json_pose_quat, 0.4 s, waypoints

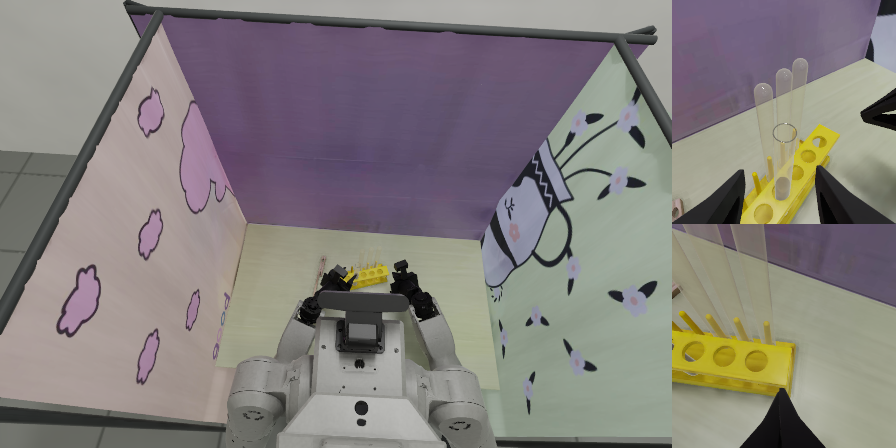R 444 -155 153, 73 33 -60, 41 -91 0, 0. L 415 14 224, 75 -56 -35, -60 -80 0, 43. Camera -85 48 1453, 49 1 -87, 4 -100 1
{"right": {"position": [0.444, -0.155, 0.153], "rotation": [0.093, -0.875, -0.189, -0.436], "gripper": 0.000}, "left": {"position": [0.415, 0.014, 0.224], "rotation": [0.180, 0.778, -0.261, 0.542], "gripper": 0.043}}

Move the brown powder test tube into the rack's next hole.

{"right": {"position": [0.446, -0.154, 0.159], "rotation": [0.095, -0.870, -0.190, -0.445]}, "left": {"position": [0.415, 0.014, 0.222], "rotation": [0.181, 0.779, -0.261, 0.540], "gripper": 0.044}}
